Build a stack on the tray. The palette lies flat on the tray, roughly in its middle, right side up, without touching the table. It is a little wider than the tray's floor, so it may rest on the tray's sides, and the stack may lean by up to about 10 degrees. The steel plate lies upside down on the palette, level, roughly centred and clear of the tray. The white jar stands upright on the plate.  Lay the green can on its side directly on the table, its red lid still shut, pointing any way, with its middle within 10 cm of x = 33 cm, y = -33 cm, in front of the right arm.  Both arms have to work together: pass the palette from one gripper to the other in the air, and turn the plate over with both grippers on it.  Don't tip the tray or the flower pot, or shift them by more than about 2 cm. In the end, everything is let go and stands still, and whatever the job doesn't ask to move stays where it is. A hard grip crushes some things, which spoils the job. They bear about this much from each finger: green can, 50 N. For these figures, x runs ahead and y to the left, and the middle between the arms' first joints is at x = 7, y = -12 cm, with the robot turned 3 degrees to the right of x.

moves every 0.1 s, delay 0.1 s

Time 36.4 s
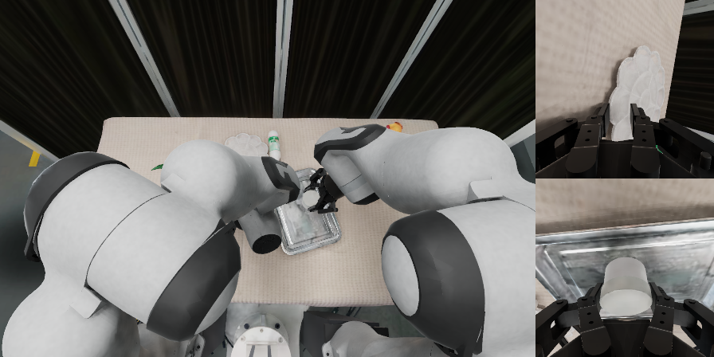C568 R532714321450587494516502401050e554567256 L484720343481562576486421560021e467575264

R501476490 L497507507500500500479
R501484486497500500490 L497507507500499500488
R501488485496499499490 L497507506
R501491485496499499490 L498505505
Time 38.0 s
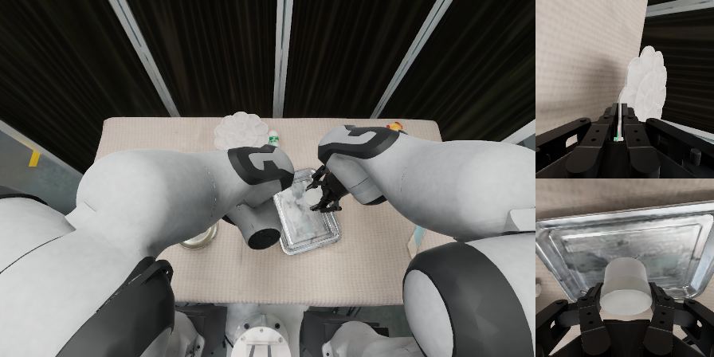C568 R532707318450586492516500401050e555563249 L484697346482557580486418555004e455564252

R500503502 L493492489
R500503502 L493491490
R500503502 L495491491
R500502502 L497491494
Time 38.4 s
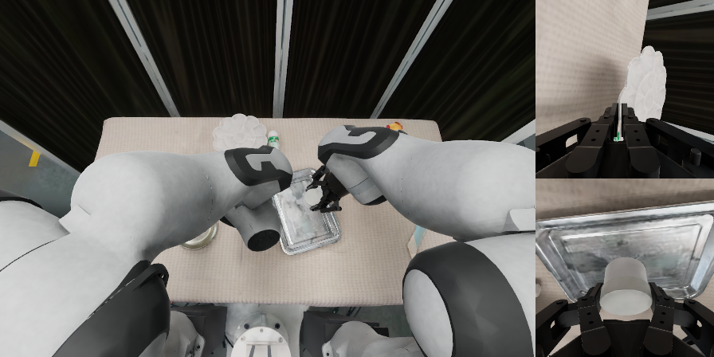C568 R532708318450586492516500401050e555563249 L482696344480557580487418556004e454563250

R500501503 L499494496
R500501503 L500497498
R500500503
R500500503 L500502501
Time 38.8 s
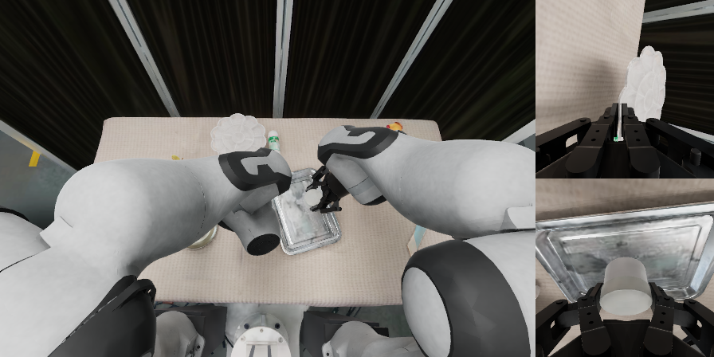C568 R532708318450586492516500401050e555563249 L482694343480556580487417555004e452562248

L500503502
L501503502
L501503502
L501503502
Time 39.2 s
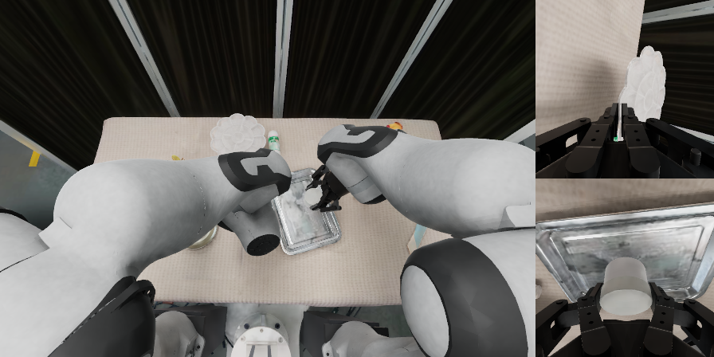C568 R532708319450586492516500401050e555564250 L481694343480556580488417555004e452562248

L501503502
L501503502
L501503502
L501502502
L502502502
L502501503
L502500502
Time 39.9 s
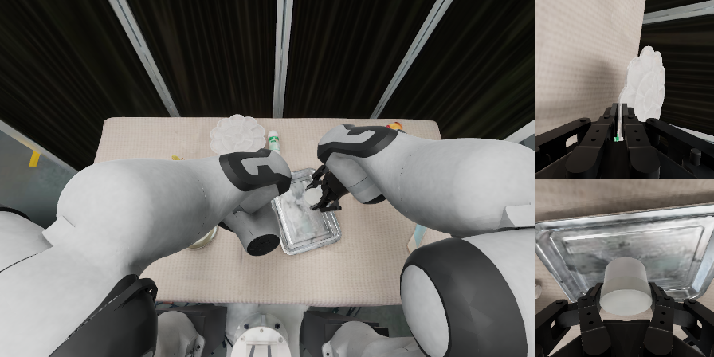C568 R532708319450586492516500401050e555564250 L481695343480556580488417555004e452562248

L501500502
hold
hold
hold
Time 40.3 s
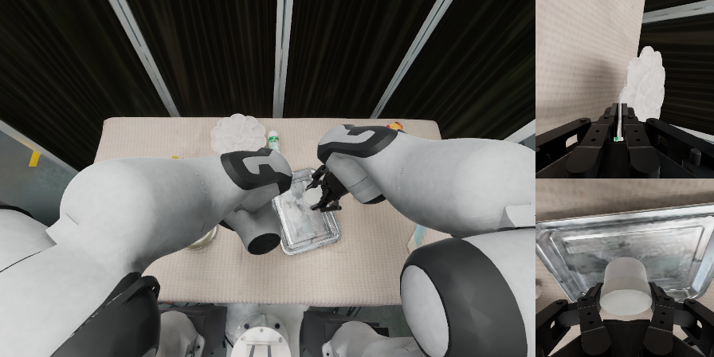C568 R532708319450586492516500401050e555564251 L482695343480556580488417555004e453563249

hold
R503501525
R506503550
R509505572
R511508583
R513512587497500499490
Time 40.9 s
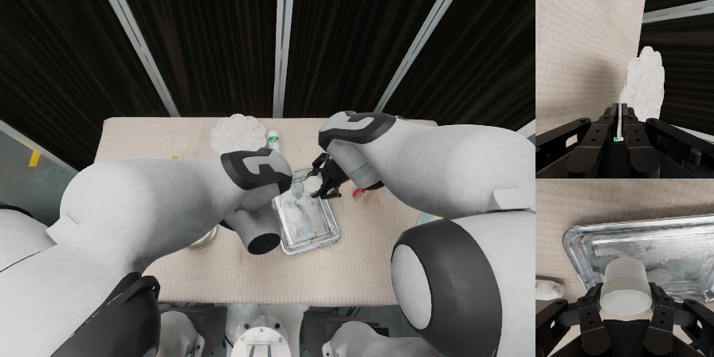C568 R534707332450586495516503401050e555567256 L482695343480556580488417555004e453563249

R513513588496500499490
R512515586496500499490
R511515584496500499490
R508522564496500499490
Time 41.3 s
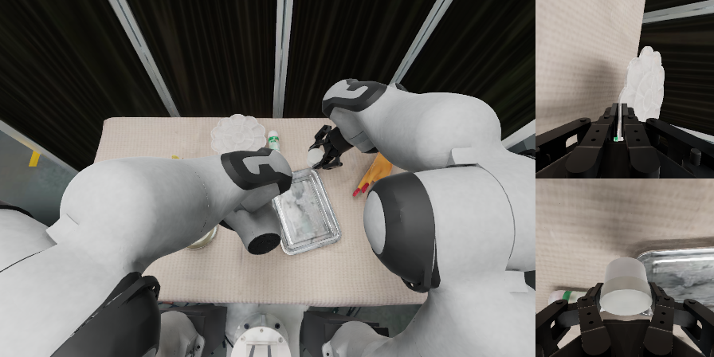C568 R537709356450586495516503401050e554577270 L482695343480556580487417555004e453563249

R506528544496500499490
R503528524496500499490e504530526
R501523512497500499490e504521518
R500515507
